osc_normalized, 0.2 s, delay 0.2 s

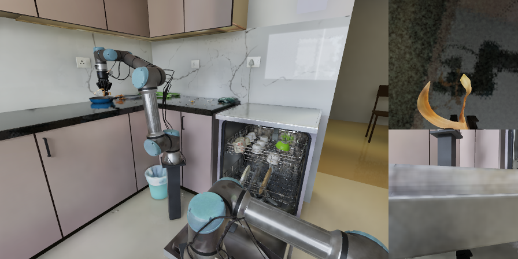R 330 -393 107, -34 94 -6, 94 34 0, 0. L -441 698 950, 0 0 -100, 82 -57 0, 12. Camera -158 -838 1115, 24 92 -30, 97 -26 0

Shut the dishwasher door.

[-0.007, -0.002, 0.117, 0.000, 0.000, 0.000, 1.00, 0.242, -0.126, -0.053, 0.033, 0.047, 0.098, 1.00]
